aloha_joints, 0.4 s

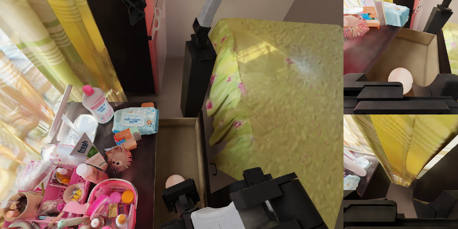R joints 0 73 72 -42 0 0, 335 -382 229, 73 1 -69, 1 -100 0, 74. L joints 5 112 44 -17 53 82, 282 298 -53, 11 -80 -60, -99 -17 4, 68. Camera 323 366 714, -10 -46 -88, -98 21 0
[0.085, 1.958, 0.761, -0.300, 0.930, 1.432, 0.92, 0.005, 1.270, 1.255, -0.740, -0.007, -0.005, 1.00]

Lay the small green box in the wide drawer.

[0.007, 1.656, 0.776, -0.397, 1.053, 1.255, 0.70, 0.005, 1.270, 1.255, -0.740, -0.007, -0.005, 1.00]
